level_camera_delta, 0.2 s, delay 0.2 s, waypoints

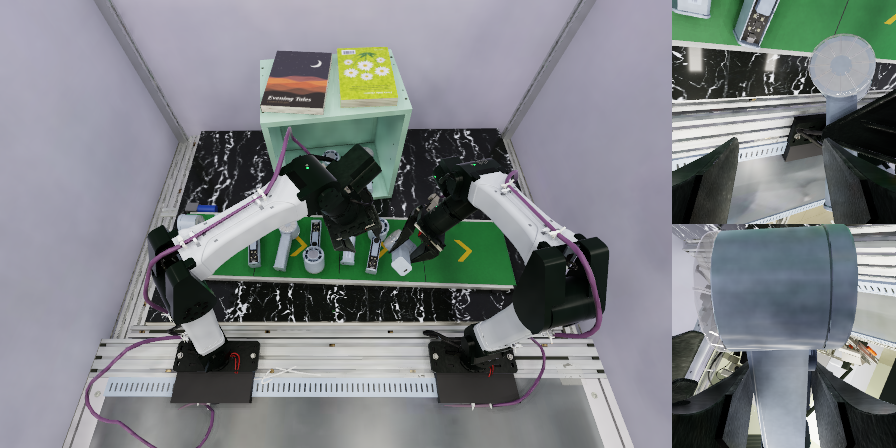R 135 657 307, -64 74 -23, 70 42 -58, 38. L 54 628 326, 36 91 20, 89 -40 22, 57. Camera 853, -1 86 51, 100 1 0

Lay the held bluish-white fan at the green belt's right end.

R574521519517486478462 L510524509532505510501
